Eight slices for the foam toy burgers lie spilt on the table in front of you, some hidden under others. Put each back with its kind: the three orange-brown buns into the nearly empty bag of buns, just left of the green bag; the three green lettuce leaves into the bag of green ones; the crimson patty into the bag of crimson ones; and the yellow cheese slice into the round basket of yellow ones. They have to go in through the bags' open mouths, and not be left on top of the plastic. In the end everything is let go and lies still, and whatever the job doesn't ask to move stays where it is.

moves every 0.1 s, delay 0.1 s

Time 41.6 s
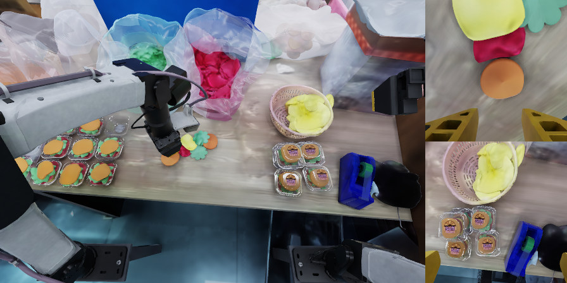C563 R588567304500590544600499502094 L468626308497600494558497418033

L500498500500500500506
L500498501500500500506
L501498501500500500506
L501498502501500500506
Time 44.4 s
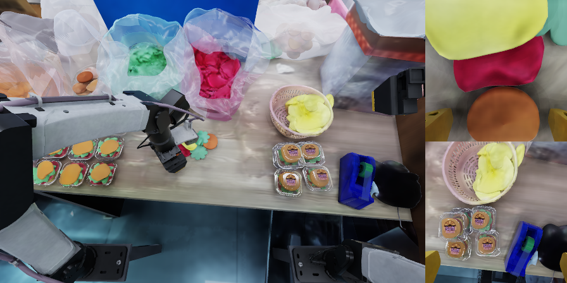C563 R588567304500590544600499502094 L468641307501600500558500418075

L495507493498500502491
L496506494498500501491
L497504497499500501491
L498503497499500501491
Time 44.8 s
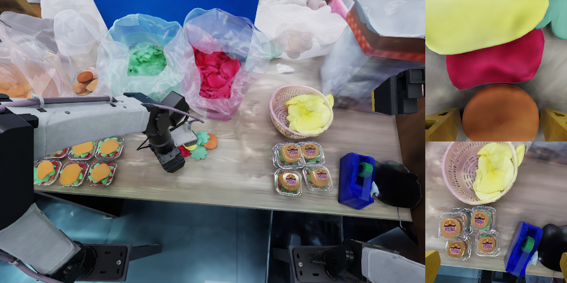C563 R588567304500590544600499502094 L467642306500600500557500418060

L498503497499500501491
L498503497499500501491
L498503497499500501491
L498503497499500501491
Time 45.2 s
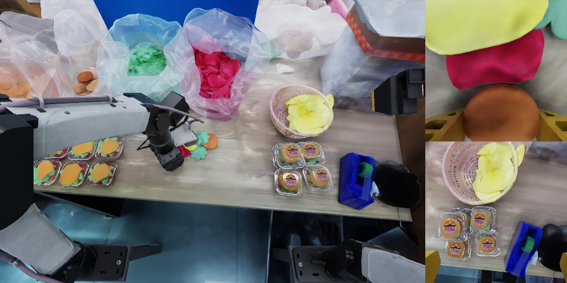C563 R588567304500590544600499502094 L467642306500600500557500418050

L498503497499500501491
L498503497499500501491
L498503497499500501495
L498503497499500501495
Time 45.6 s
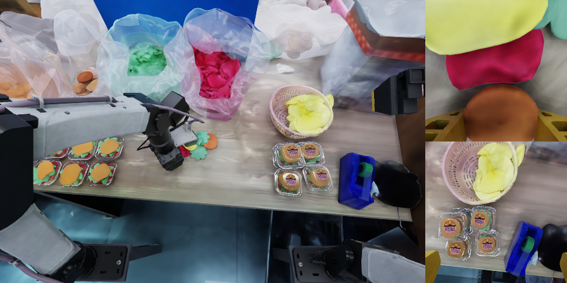C563 R588567304500590544600499502094 L467642306500600500557500418047

L498491497499500501495
L499479498499500501506
L500454500
L505431508503500498500
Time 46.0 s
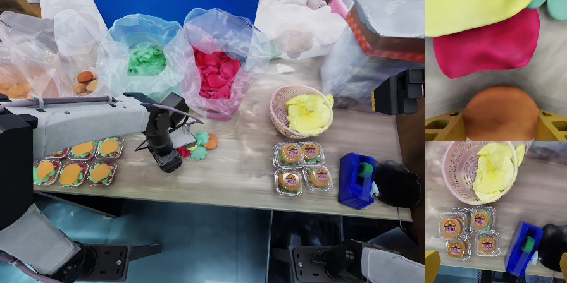C563 R588567304500590544600499502094 L465641303496600494558497418047

L511430518509500494500
L512442520511500493500
L507465513507500495500
L505478509505500497500
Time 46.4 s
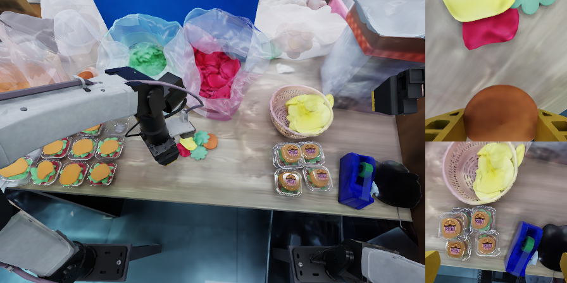C563 R588567304500590544600499502094 L466625304497600495558498418047

L505482509505500497500
L505482509505500497500
L505482509505500497500
L505483509505500497500
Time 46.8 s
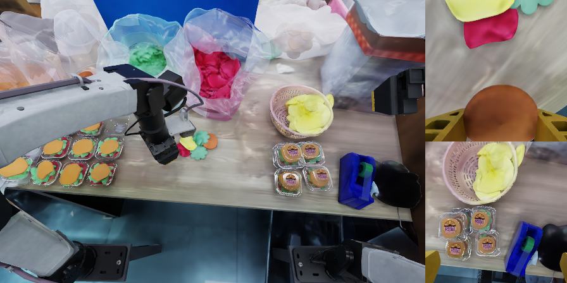C563 R588567304500590544600499502094 L466625304497600495558498418047

L504486507505500497500
L502490504503500498500
L501493502
L500497501
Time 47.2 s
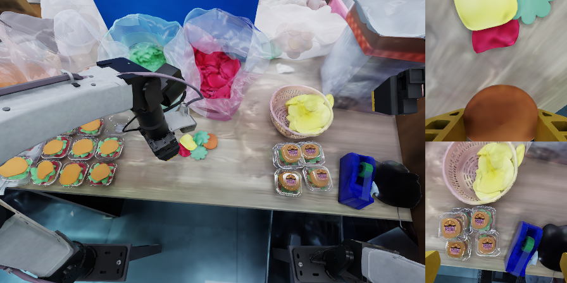C563 R588567304500590544600499502094 L468621306499600499558499418047

hold
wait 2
L487497508503495499500
L474494515506489498500
L463493519508484498500
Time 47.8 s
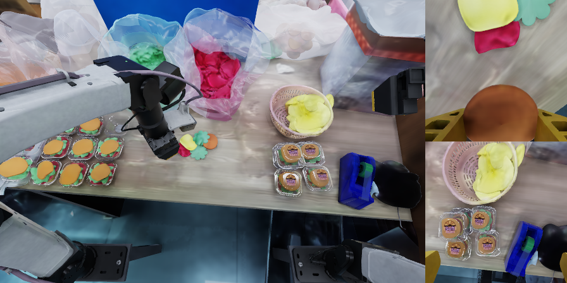C563 R588567304500590544600499502094 L467619307500600501559500419047

L458496519508481499500
L458500517506481500500
L457502516505481500500
L457501517506481500500
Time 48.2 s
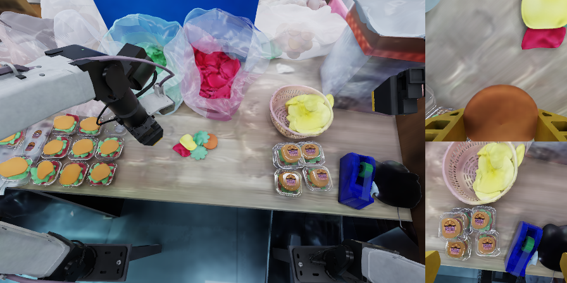C563 R588567304500590544600499502094 L455615316504599513573506432047

L458501516506481499500
L458500516506481499500
L458501516506481499500
L458502516506480499500
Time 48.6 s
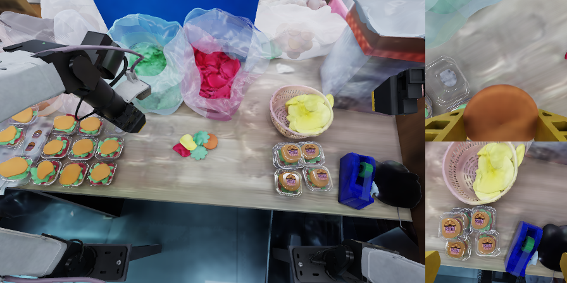C563 R588567304500590544600499502094 L442612323503597524586510449047

L459502516506480499500
L459503516506480499500
L460502517506480498500
L460502518506480498500
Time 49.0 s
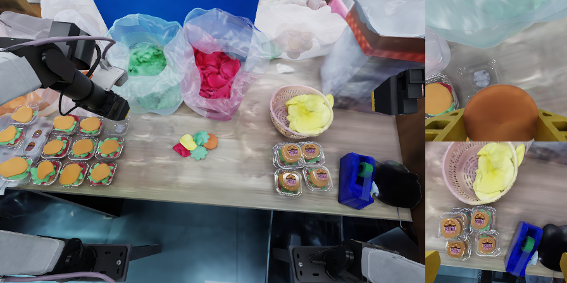C563 R588567304500590544600499502094 L430609331499594534594512469047

L460502521506480498500
L461502524507480498500
L461503528507480498500
L461506529506480497500
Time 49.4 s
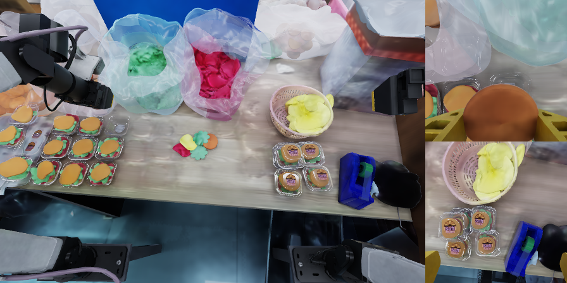C563 R588567304500590544600499502094 L418606338494590543599511490047

L461508529505480497500
L462508530506479497500
L462508530506479497500
L462508530506479497500
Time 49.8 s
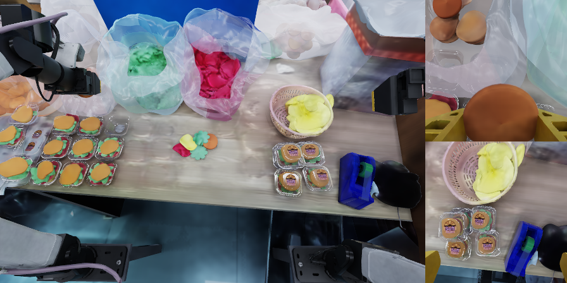C563 R588567304500590544600499502094 L407605348488586550599508510047

L461509530507479497500
L462512531507478497500
L462516531507478497500
L464522532504483497500
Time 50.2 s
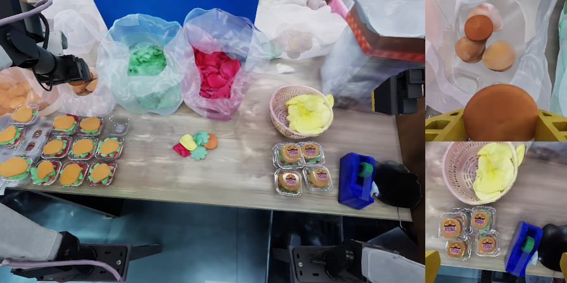C563 R588567304500590544600499502094 L396603359480581556595503530047

L465527532501488498500
L469532532499493499500
L472536532498496500500
L475538532498497500500
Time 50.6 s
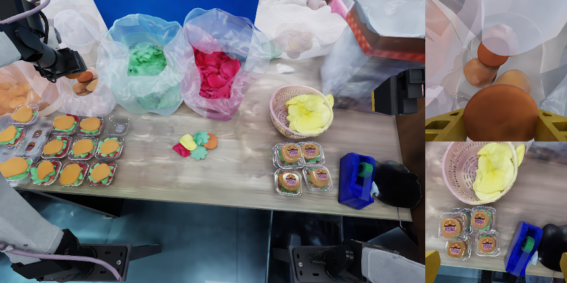C563 R588567304500590544600499502094 L387608370475579556591500541047

L476538530
L482532520
L484530517
L485527517
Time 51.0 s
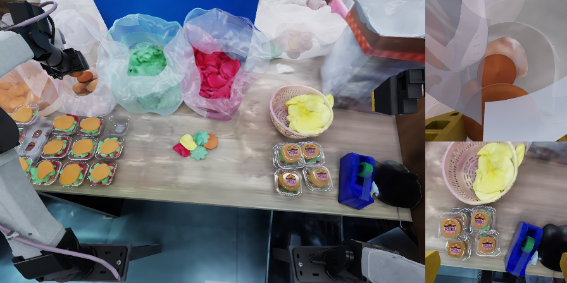C563 R588567304500590544600499502094 L382615379474579556591500542047

L484529516
L486532511496500499500
L488532508495500499500
L489529507496501499500
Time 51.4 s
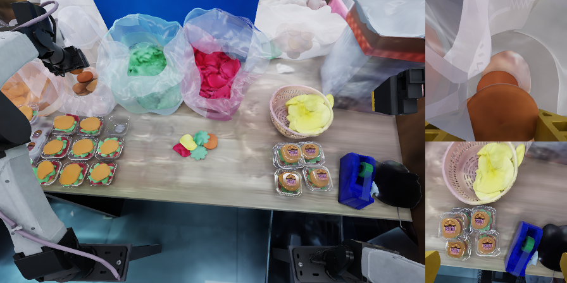C563 R588567304500590544600499502094 L379617384473578557590500543047

L490527507497501500500
L490527505496501500500
L491527505496500499500
L491528505496500499500
